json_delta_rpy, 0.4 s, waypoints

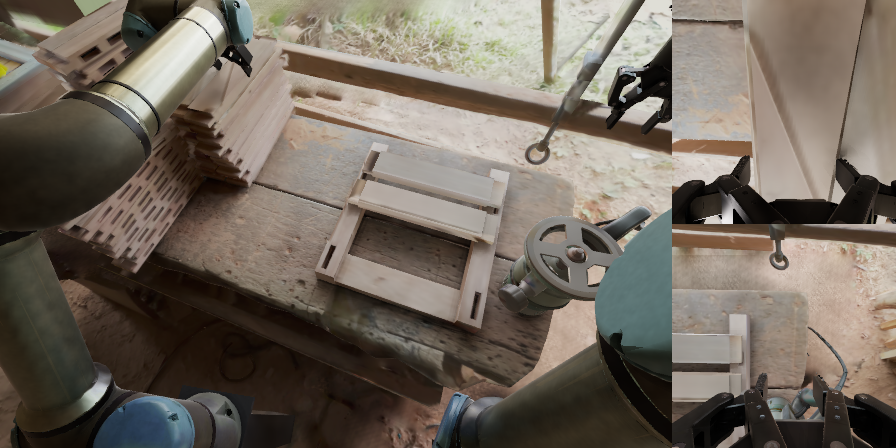R 592 -426 325, 0 0 -100, -23 -97 0, 50. L 810 409 262, 33 -8 -94, 22 98 -1, 87. Camera 78 -7 763, 50 14 -86, 15 -99 -7

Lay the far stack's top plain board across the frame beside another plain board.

{"right": {"position": {"x": 0.0, "y": 0.1, "z": -0.5}, "rotation": {"roll": 0.0, "pitch": -0.2, "yaw": 0.1}}, "left": {"position": {"x": 4.3, "y": -1.4, "z": -4.0}, "rotation": {"roll": 0.0, "pitch": 0.1, "yaw": 0.5}, "grip": 0.54}}
